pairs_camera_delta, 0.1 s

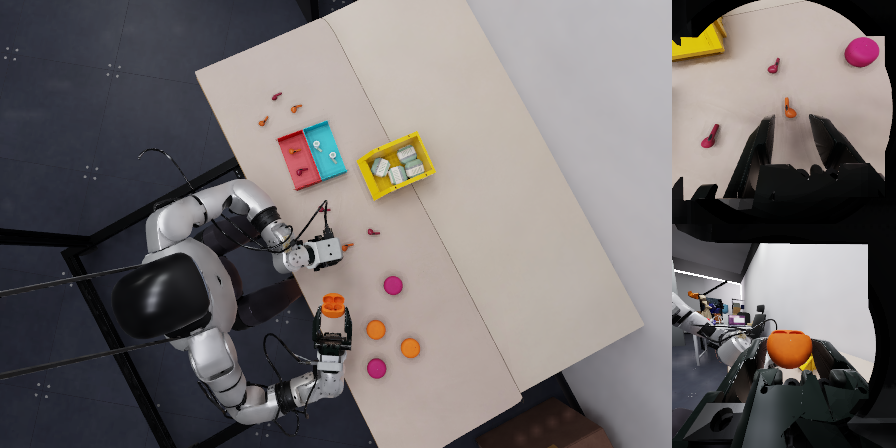R -6 181 853, 4 -98 -18, 100 5 -4, 49. L 5 64 1035, 68 -9 72, 21 97 -7, 40. Camera 1077, 0 -8 -100

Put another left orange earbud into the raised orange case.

R: position x=+0 y=+0 z=+0 rotation rx=+0.0 ry=+0.0 rz=+0.0 grip=-43 | L: position x=+2 y=+0 z=+4 grip=-5
